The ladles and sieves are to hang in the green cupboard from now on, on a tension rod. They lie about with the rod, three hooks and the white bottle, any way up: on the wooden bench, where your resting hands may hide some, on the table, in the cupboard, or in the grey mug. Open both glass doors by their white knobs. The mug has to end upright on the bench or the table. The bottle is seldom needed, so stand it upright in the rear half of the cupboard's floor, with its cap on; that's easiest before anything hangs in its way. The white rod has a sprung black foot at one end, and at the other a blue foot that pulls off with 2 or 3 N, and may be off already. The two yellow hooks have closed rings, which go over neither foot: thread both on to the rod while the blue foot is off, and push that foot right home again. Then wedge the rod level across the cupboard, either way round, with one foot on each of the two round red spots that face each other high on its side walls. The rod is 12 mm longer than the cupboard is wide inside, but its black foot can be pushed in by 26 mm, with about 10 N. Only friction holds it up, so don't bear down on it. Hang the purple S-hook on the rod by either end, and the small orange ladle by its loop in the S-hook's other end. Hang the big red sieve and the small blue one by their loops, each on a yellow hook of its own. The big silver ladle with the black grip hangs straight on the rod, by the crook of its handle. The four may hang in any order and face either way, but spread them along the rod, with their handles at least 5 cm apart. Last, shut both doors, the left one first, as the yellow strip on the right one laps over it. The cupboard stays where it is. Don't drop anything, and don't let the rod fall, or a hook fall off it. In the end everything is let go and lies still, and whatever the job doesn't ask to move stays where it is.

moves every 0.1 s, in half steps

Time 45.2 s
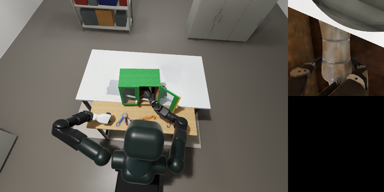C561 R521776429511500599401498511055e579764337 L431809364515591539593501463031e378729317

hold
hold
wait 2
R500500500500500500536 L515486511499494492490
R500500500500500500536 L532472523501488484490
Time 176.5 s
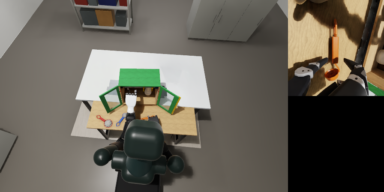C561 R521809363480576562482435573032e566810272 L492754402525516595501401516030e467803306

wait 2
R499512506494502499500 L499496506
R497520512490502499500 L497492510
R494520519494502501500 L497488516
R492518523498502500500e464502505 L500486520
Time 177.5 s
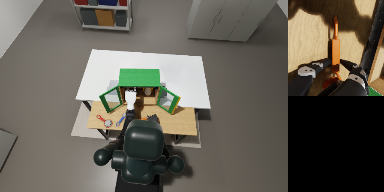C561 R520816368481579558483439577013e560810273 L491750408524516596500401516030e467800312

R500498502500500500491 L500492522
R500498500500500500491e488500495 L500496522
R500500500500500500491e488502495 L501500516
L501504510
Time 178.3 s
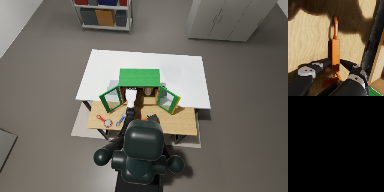C561 R520816367481580557483440578013e559810273 L492750412525516596501401517030e467799315

R500478502
R500478504
R498478504
R498478504
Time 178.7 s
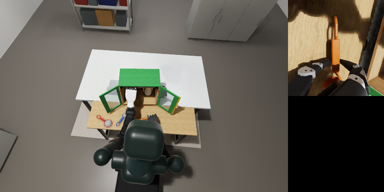C561 R520813367481580557483441579013e558810274 L492750412525516596501401516030e467799315

R500478504
R500478504
R498482504
R498488504
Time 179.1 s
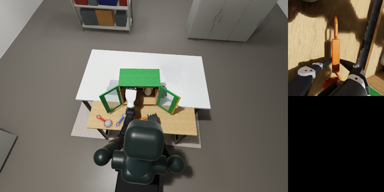C561 R520810367481580557483440578013e558810275 L492750412525516596501401516030e467799315

R500492504
R500494502
R500494502
hold
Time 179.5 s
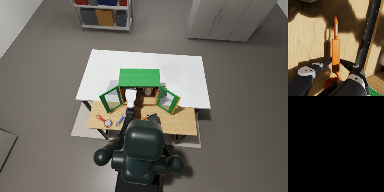C561 R520810367481580557483440578013e558810276 L492750412525516596501401516030e467799315

hold
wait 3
L500500500500500500530
L500500500500500500530
L500500500500500500518
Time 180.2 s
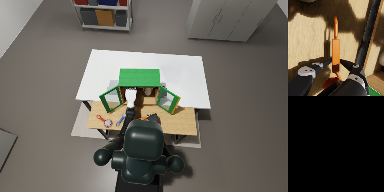C561 R520809367481580557483440578013e558810276 L492750412525516596501401516048e467799315

L500500500500500500505
hold
hold
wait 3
L499498486
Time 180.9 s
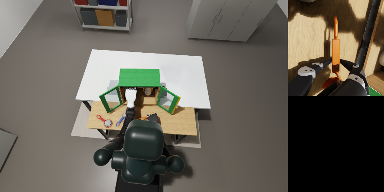C561 R520809367481580557483440578013e558810276 L491750412525515596500401516049e466799314

L496498474
R494492499501498510491 L492496451500502502494
R488482495502496518491 L490506433498504504494
R492486497501498514491 L490508453
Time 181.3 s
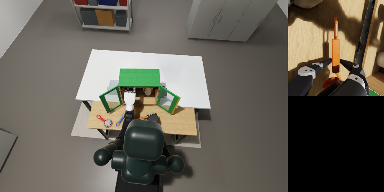C561 R519807367475578558486438577013e558810276 L490747402527513595501401514049e464802310

R492486497502498520491 L492518473499508514500
R483480493503494530491 L496522474500516528500
R483480493501494534491 L491522471503518534500
R486484495499494536491 L489526471505518536500
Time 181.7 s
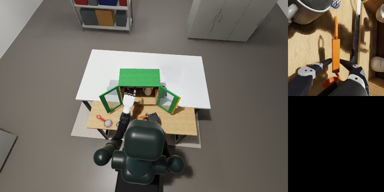C561 R515802367456569557495434575013e558810274 L490750397535517592520402510049e453804308

R488488499497494536491 L491530469505518536500
R490492503495494535491 L491530469505518536500
R489490507495494535491 L493534468505518538495e394488499
R489490511495494535491 L491534467505518538495e388480504
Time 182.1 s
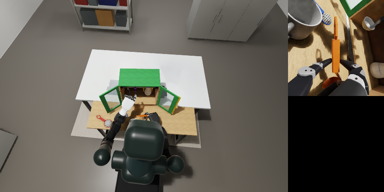C561 R512799367437557553508437577013e558810274 L490755391542522588543410502045e435803308

R487488515493494535491 L487540467505520538500
R486486519491494535491 L485542467505520538500
R482480526489494535491 L479546468501518538500
R481478530489494535491 L477546468501518536500e388446502
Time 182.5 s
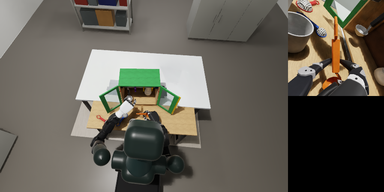C561 R509796371422543546519447582013e556810277 L488762384548531582563423492044e417797308

R477476534487494535491 L473548466503518536500e384434504
R473476537485494535491 L469554469502518540500
R470472541483492534491 L463554467499518538495
R468472543481490532491e489486557 L461556465499520538495e415426497
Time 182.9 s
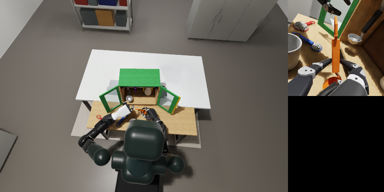C561 R504792377411527537526462589013e551808285 L483772377550542575578440482040e399786307

R466468545481490530491e491484561 L457556468499518536500e415418497
R468468547480492526491 L451558470499516536500
R475476532487494517491 L464536483500510524500
R473474533487494517491 L464540481498510522500e460442502
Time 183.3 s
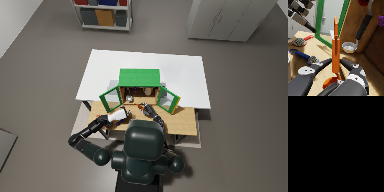C561 R499787385406517531526477594013e549805295 L476781372549552569585455473039e387774306

R471474539482492522491 L461550473496514526500e456432502
R473476535485492517491 L460542479496510526500
R475472536485492515491 L460540481498510524495
R476474542481494518491e495474553 L459548473498516526495
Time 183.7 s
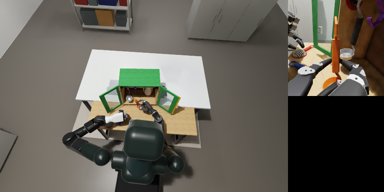C561 R495783391403508525524492597013e546802303 L469790366547561564589469465035e381764306

R479476540485494515491e498474548 L462548477496512522500e478454504
R488480541487496511491 L462550479496512522500e483452508
R494482543487498511491 L460552475498516526500
R495484537489498511491 L466546481500514522500
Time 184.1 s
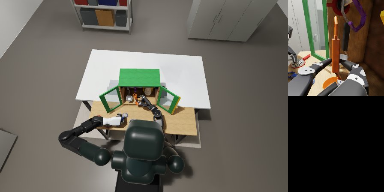C561 R493780399403502522522502597013e545797310 L462800361543569558588482457034e378757307

R494488519495498507491 L472542482500512520500
R495494507 L478540484500512518500e497478512
L483534487499510514500e499478516
Re514500503 L485526493501508512500
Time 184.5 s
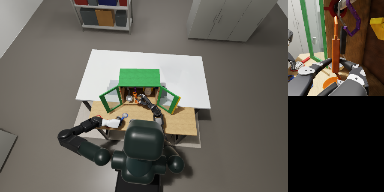C561 R492778401402500522522503598013e545796312 L458807358539574554586491450034e377754308

Re516500503 L490518497501506508500
R504508502 L493516495501506508500
R504504502 L494516497501506508500
L496516496501506506500e503488514
